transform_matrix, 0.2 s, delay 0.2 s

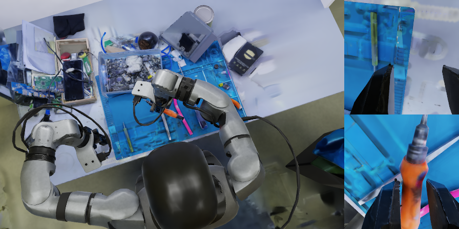R 271 -9 60, -8 14 -99, 78 -60 -15, 20. L 202 197 106, -16 -22 -96, -10 97 -21, 38. Camera 42 24 1045, 19 -6 -98, -29 -96 0
right matrix: 0.616 0.783 -0.083 0.271 0.785 -0.602 0.144 -0.009 0.063 -0.154 -0.986 0.060; gripper: 0.020
left matrix: -0.983 -0.096 -0.156 0.202 -0.061 0.974 -0.219 0.197 0.173 -0.205 -0.963 0.106; gripper: 0.038

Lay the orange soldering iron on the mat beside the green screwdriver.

right matrix: 0.843 0.529 -0.101 0.264 0.538 -0.828 0.158 0.034 0.000 -0.187 -0.982 0.061; gripper: 0.009
left matrix: -0.983 -0.097 -0.156 0.202 -0.062 0.974 -0.218 0.198 0.173 -0.205 -0.963 0.106
